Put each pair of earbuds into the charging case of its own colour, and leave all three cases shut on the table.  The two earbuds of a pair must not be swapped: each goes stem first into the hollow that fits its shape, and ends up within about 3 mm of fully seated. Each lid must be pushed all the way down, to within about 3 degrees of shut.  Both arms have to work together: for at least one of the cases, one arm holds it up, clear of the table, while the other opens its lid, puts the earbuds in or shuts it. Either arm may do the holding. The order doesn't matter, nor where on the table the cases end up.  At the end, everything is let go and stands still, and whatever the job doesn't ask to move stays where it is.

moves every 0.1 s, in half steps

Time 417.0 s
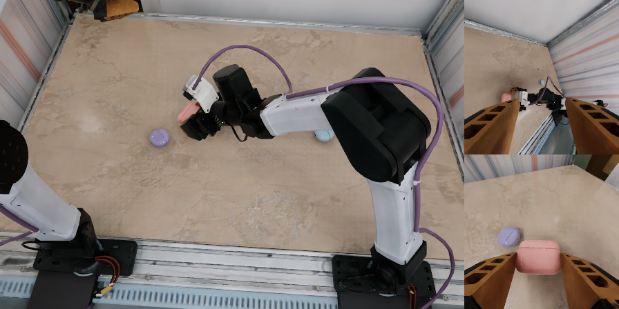C561 R475666369428559537547502588061 L462591376580550535560427467060

R501562497495494487500
R499558498496494489500
R499554498496494491500
R499552498497494493500
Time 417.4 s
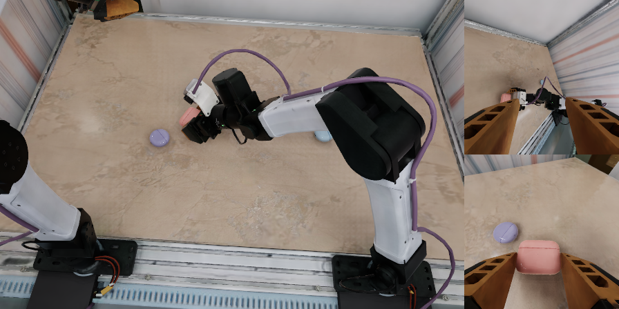C561 R475670369430561536547502588061 L462591376580550535560427467060

R499552496497494493500
R497550499497494493500
R497546499497494493500
R497544499498494494500
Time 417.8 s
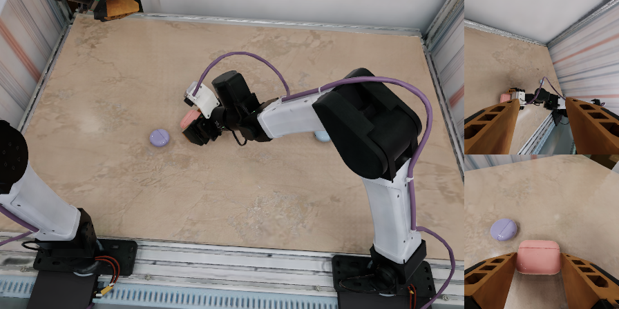C561 R476672369430562536547502588061 L462591376580550534560427466060

R497540499498492494500
R497538499498492494500
R496538500500494494500
R496538500500494494500
R496538500499494496500
R495536498499492496500
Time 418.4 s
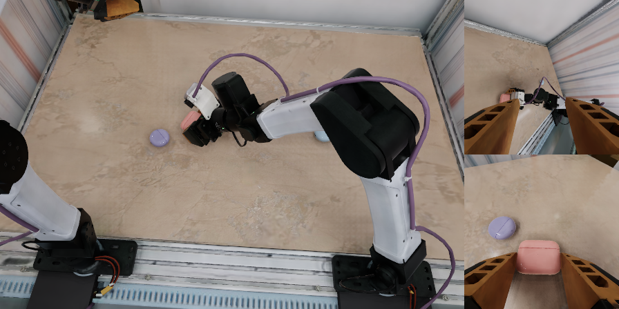C561 R476674368431563535547502588061 L462591376580550534560427466060

R496530500499494496500
R494510502
R497504499
R499504498
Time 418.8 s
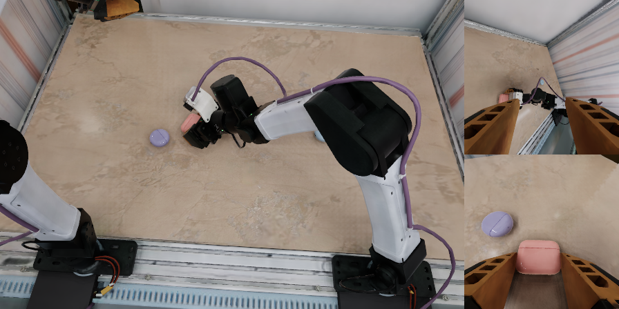C561 R476676369431564535546501589061 L462591376580550534560427466060

R499504498
R499502498
R500502496
R503502497
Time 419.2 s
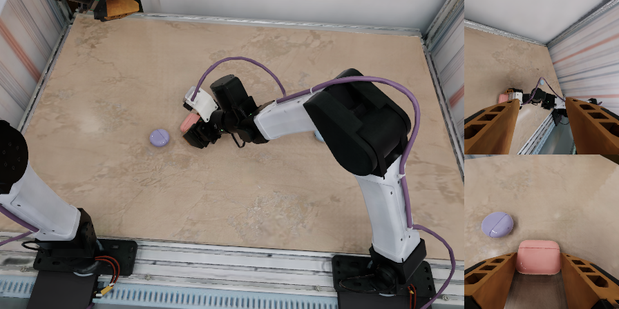C561 R475676369431564535545501589061 L462591376580549534560427466060

R503502497
R503502497
R503504497
R504504499
R504502499
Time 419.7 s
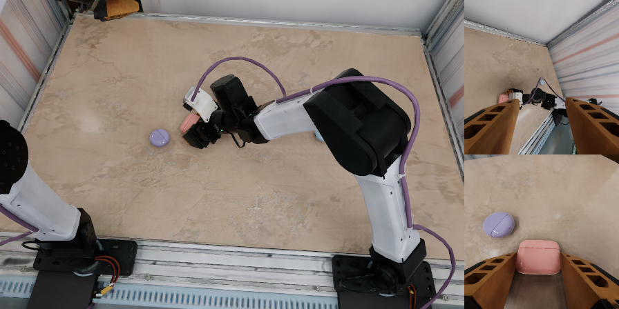C561 R475676369431564534545501589061 L462591376580549534560427466060

R504502499499500498518
R504504499499500498518
R504502499499500498511
hold
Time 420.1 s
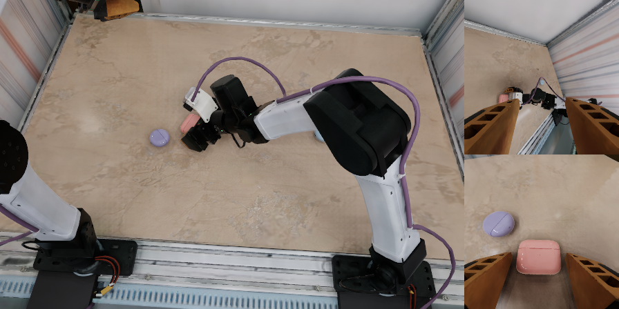C561 R475677369431564534545501589078 L462591376580549534560427466060

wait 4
R500494500
R500490500501500502500
R500478500503502503500
R498466501505502507500
R500450500506502509500
R500436500506502510500
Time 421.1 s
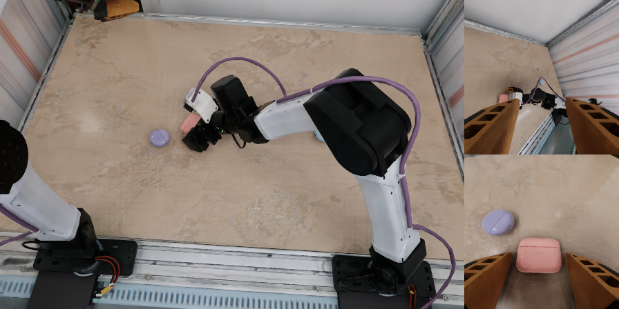C561 R476677368431565533545502589078 L462591376580550534560427466060

R500424500507502512500
R499412503509502512500
R498416501506502510500
R499426498504502509500
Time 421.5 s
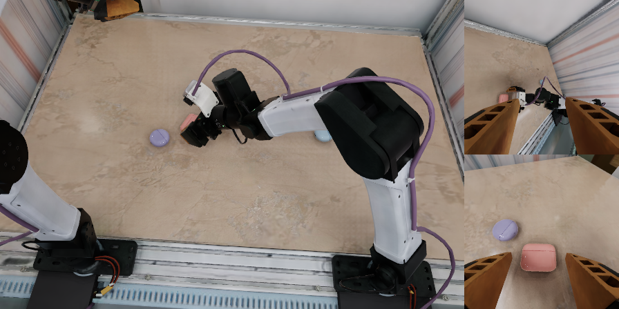C561 R475670369430562535545500589078 L462591376580550534560427466060

R499434498503502507500
R498434501504502509500
R496436501504502509500
R495434504506502510500
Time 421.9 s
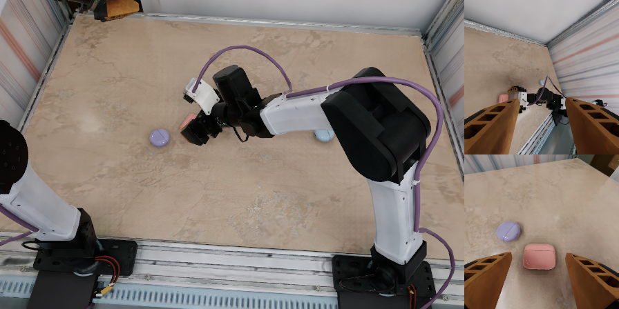C561 R476667368430562535545500589078 L462591376580550534560427466060

R495438504506504509500
R495442504506502509500
R493444505506502509500
R494446507506504510500
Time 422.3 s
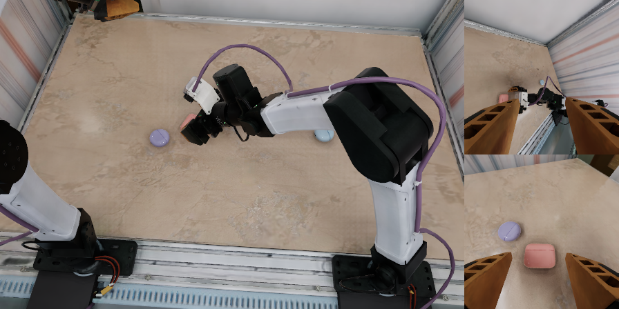C561 R476667368430562535545501589078 L462591376580550534560427466060

R494444507506504510500
R492444507506502510500
R494450507506502509500
R495468504503502507500
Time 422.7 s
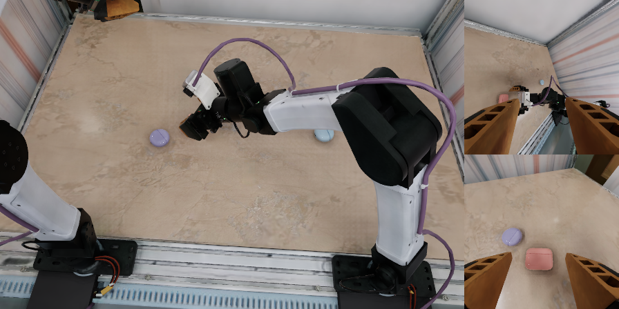C561 R476661368428559537545500589078 L462591376580550534560427466060

R495486504
R497498503
R497500503
hold
